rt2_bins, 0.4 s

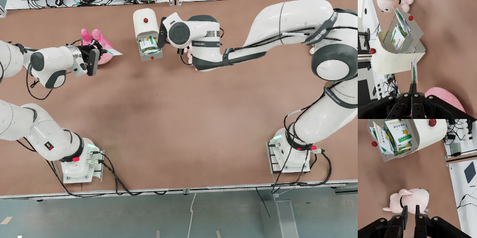R 443 -18 295, 60 -6 -80, 77 -24 60, 17. L 452 375 226, 60 -45 -66, -55 36 -75, 1. Camera -276 21 1161, 35 0 -94, -4 -100 -2

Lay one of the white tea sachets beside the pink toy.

0 127 148 120 124 123 140 203 129 144 99 124 119 110 255
